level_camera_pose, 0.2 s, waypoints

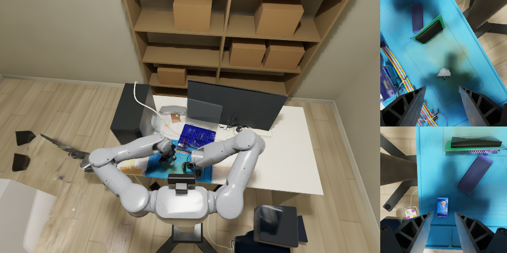R 44 1278 425, -1 100 0, 10 0 100, 27. L -144 1217 502, 11 99 4, -61 10 -78, 44. Camera 1329, -1 85 52, 100 1 0
R511820356499600500510500600027 L464804376511599504439510422044

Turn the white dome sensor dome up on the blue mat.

R511818357500600500509500600028 L464804376511599504439510422045
